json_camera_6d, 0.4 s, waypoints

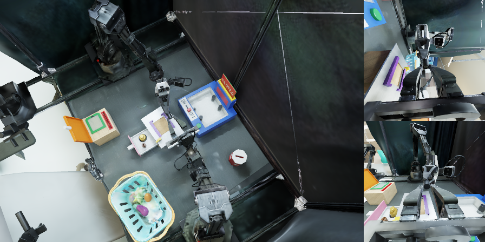R -45 -9 1054, -50 -85 16, 86 -48 14, 18. L -63 -35 1059, 31 91 -28, 0 -30 -95, 18. Camera 1193, 0 -30 -95
{"right": {"position": [-0.045, -0.009, 1.054], "rotation": [0.044, -0.211, -0.977, 0.864, -0.482, 0.143], "gripper": 0.018}, "left": {"position": [-0.063, -0.035, 1.059], "rotation": [0.951, -0.294, 0.097, 0.005, -0.300, -0.954], "gripper": 0.018}}

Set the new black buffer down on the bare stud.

{"right": {"position": [-0.046, -0.009, 1.054], "rotation": [0.044, -0.211, -0.977, 0.864, -0.482, 0.143], "gripper": 0.011}, "left": {"position": [-0.062, -0.036, 1.058], "rotation": [0.948, -0.302, 0.100, 0.004, -0.302, -0.953], "gripper": 0.034}}
